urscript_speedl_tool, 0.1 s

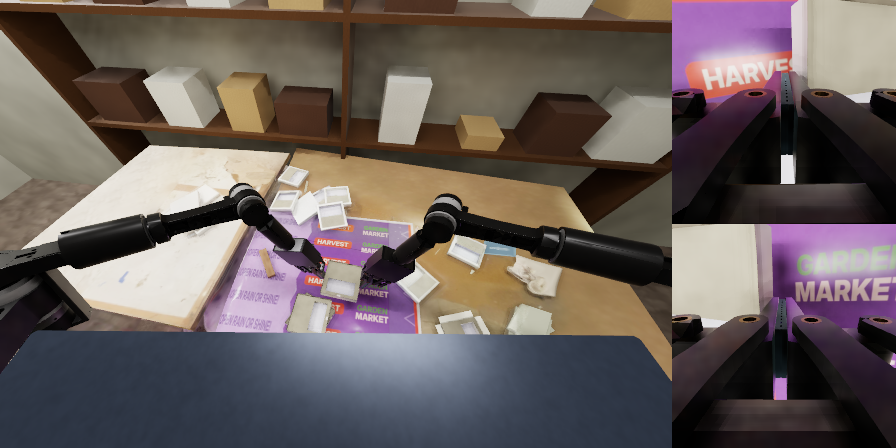R 88 692 296, -33 94 8, 92 34 -21, 0. L -49 691 328, 36 93 4, 91 -34 -25, 0. Base. Camera 773, 0 79 61, 100 0 0

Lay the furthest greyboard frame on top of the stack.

speedl(in_tool([-0.209, -0.111, 0.042, 0.00, 0.07, 0.25]), a=5) # right
rq_move(255) # right
speedl(in_tool([-0.172, -0.105, -0.058, -0.05, -0.11, 0.24]), a=5) # left
rq_move(255) # left
set_base([0.000, 0.000, 0.00])
